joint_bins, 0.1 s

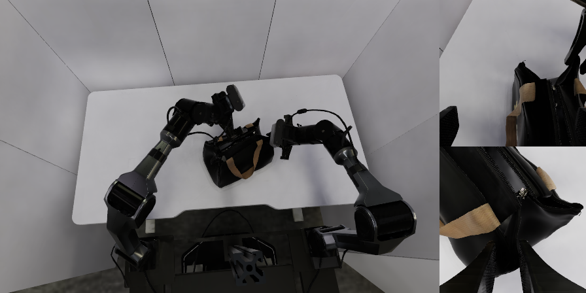R joints 3 88 -58 42 47 -101, 332 -155 192, 29 55 -78, 96 -19 22, 20. L joints -36 108 -104 -23 53 47, 386 -41 270, 28 -60 -75, -95 -31 -10, 100. Camera 10 29 991, 36 -1 -93, -6 -100 -1

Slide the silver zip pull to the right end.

127 128 127 127 130 129 148 128 128 128 128 128 128 254
